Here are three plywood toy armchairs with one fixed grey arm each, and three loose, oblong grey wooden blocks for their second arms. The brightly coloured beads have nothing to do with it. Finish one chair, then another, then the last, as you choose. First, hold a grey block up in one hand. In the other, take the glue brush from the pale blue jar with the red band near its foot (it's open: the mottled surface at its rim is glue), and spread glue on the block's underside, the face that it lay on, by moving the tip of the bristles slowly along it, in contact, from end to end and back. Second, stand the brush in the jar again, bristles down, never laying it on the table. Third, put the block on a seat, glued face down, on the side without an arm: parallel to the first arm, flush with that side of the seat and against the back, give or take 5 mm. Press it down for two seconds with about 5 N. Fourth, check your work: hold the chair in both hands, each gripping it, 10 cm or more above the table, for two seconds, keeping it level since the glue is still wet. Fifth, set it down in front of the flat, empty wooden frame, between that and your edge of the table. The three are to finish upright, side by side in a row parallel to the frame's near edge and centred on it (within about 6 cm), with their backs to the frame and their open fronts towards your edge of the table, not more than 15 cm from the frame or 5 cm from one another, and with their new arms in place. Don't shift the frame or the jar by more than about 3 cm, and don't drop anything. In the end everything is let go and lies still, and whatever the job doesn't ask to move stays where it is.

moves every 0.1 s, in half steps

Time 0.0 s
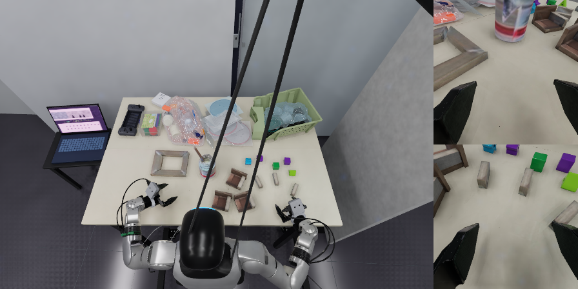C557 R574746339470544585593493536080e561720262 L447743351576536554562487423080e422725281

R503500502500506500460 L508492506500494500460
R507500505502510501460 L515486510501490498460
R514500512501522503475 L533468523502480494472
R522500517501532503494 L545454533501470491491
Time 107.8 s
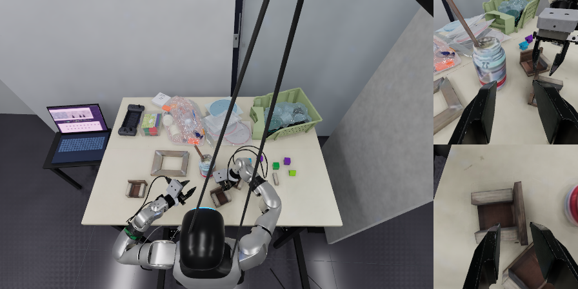C557 R504740353452586482466501594032e547698320 L474717348567530568572500430037e416715285

R501486516501482498500 L493502503
R499488512503492502500e488484507 L494502501
R494486508504496505500e495484504 L493502503
R489486505503500507500 L495498504
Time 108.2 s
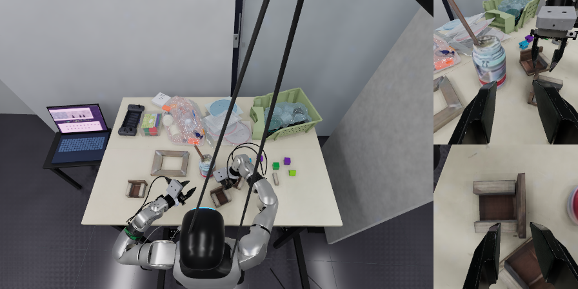C557 R505740354458588477458504591032e544696322 L474718348566531568572499430037e416715284

R488486507503500509500 L495498504
R488484507504500508500 L495500504
R488482507504500508500 L495500504
R488484507504502508500 L495500504
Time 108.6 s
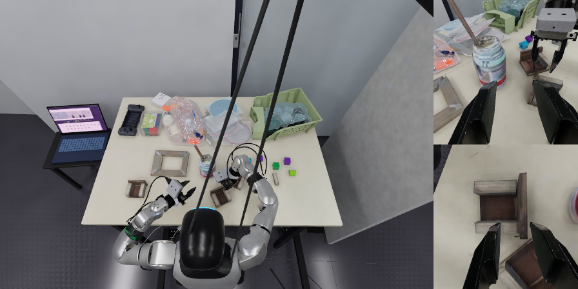C557 R506741354459588476458505591032e544696322 L474718348566531568572499430037e416715285

R489482509504502508500 L495500504
R487482508503502509500 L495500504
R487484508503500509500 L495500504
R485484507503500509500 L496500502
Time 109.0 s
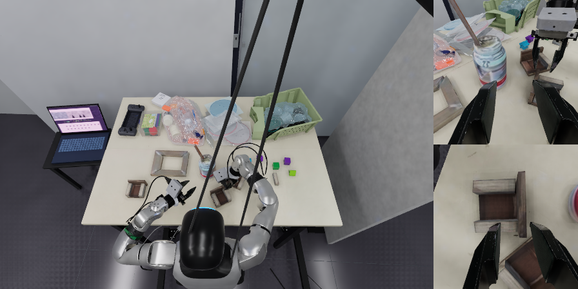C557 R506741354458588477459504591032e544696322 L473718348566531568572499431037e416715285

R485484507504500508500 L496498502
R485482507504500508500
R487484505504500508500
R487484505503500509500
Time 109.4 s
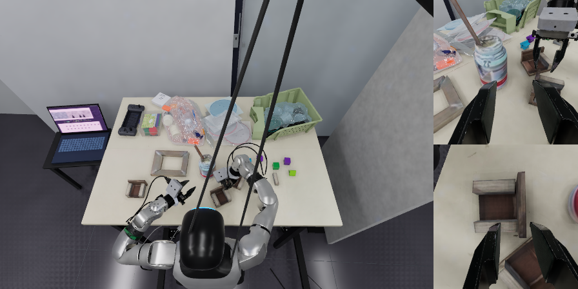C557 R506741354458588477459504591032e544696322 L473718348566531569572499431037e416715284

R487484505503500509500
R488484507503500509500
R487484508504500508500
R487484508504500508500
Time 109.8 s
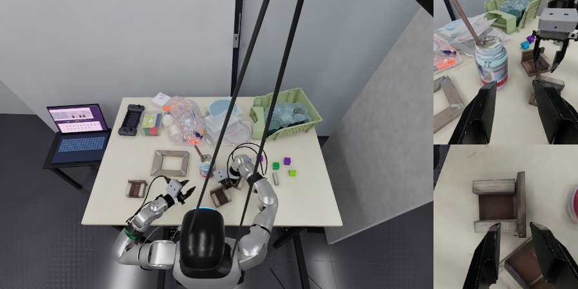C557 R506741355458588477459504591032e543696322 L473717348566531569572499431037e416715284

R485484507504500508500
R487484505504500508500
R482488509505500511500
R476492510505500513500
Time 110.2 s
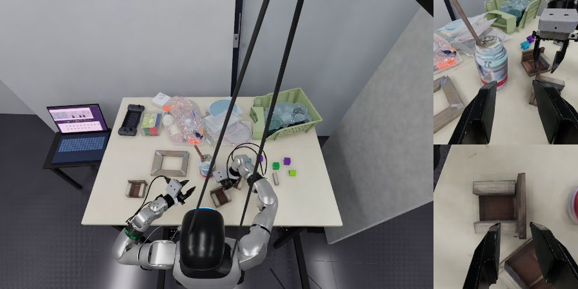C557 R505741354458588477459504591032e543696322 L473717348566531569572499431037e416715284

R472504512507500515500
R469516510507502515500
R472522510505502513500
R476524507505502511500
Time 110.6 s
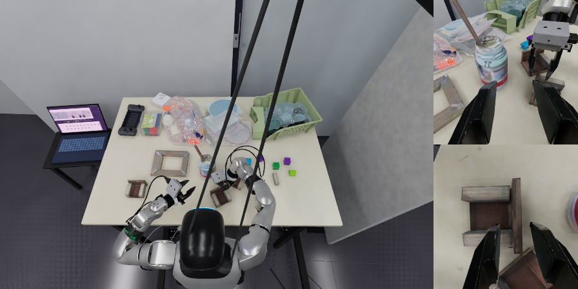C557 R502746355455586478459501591032e542699323 L473717348566531569572499431037e416715284

R480516508506500509500e492504502
R484510506505500506500e493498503
R485498504502500508495
R485490507503502509495
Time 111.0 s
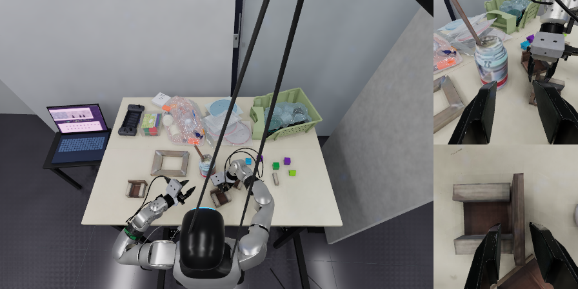C557 R502750355455587479459501591029e541700323 L473717348566531569572499431037e416715284

R484486509503502509494
R485484507503500509494
R485484507503502509494
R485484507503500509494
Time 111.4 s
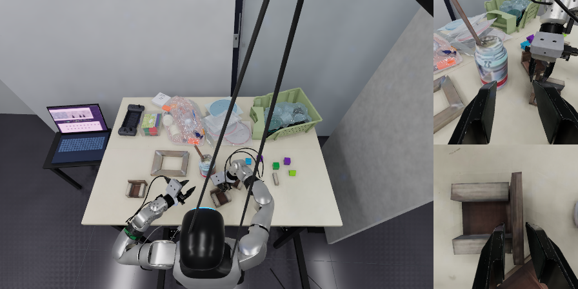C557 R502750355455587479459501591022e540700323 L473717348566531569572499431037e416715284

R484484506503500509494
R485484507503502507494
R485484507502502508494
R487484505503500509494
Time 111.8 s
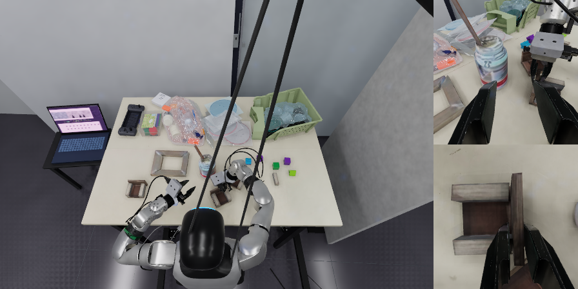C557 R501750355455587479459501591013e540700323 L473717348566531569572499431037e416715284

R485484507503500509495
R484484506503500509495
R485484507502502508495
R485484507503502509495
